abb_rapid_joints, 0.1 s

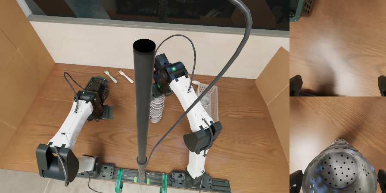R joints 32 111 127 -89 -2 -1, 346 -43 289, 26 17 -95, 51 -86 -1, 91. L joints -5 75 66 -72 -3 -17, 239 244 177, 15 5 -99, 23 -97 -1, 92. Camera -112 -8 930, 56 4 -83, 9 -100 2
T_ROB_R: MoveAbsJ [32.0,110.8,127.3,-88.6,-1.8,-0.6], vmax, fine, tool0;
T_ROB_R: g_MoveTo 90.8;
T_ROB_L: MoveAbsJ [-4.7,74.5,65.8,-72.3,-2.9,-16.5], vmax, fine, tool0;
T_ROB_L: g_MoveTo 91.9;

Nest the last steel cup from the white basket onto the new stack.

T_ROB_R: MoveAbsJ [31.5,109.9,131.3,-89.4,-1.6,-1.1], vmax, fine, tool0;
T_ROB_R: g_MoveTo 92.2;
T_ROB_L: g_MoveTo 92.0;
